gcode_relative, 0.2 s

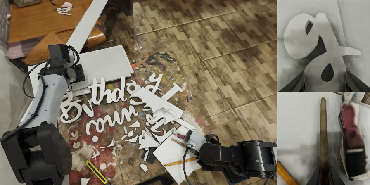R 120 -132 22, 34 29 -89, 65 -76 0, 10. L 586 220 58, 53 -2 -85, -7 -100 -2, 48. Camera 131 88 695, 39 -15 -91, -35 -94 0

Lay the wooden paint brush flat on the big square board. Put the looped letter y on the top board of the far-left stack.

T1 G91 G1 X0.0 Y0.0 Z0.0 A0.0 B0.0 C0.0 S5.0
T2 G91 G1 X-0.4 Y-0.1 Z-0.1 A0.0 B0.0 C0.0 S43.3
